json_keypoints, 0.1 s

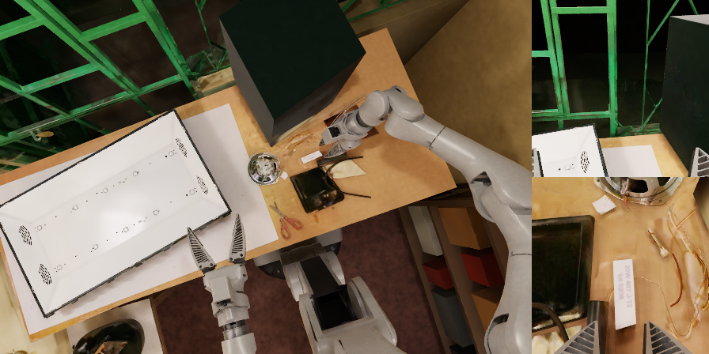R 508 -136 69, -11 32 -94, 99 9 -8, 35. L 368 260 344, 94 0 -34, -1 -100 -1, 119. Camera 381 120 1167, 8 -3 -100, -28 -96 0
{"right": {"points": [521.8, -174.8, 181.6, 481.2, -138.5, 71.2, 535.8, -133.3, 66.6]}, "left": {"points": [255.6, 260.2, 385.4, 367.7, 190.1, 343.3, 369.1, 329.1, 345.3]}}

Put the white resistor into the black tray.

{"right": {"points": [528.6, -171.9, 180.2, 486.1, -135.6, 70.4, 541.6, -128.9, 65.4]}}
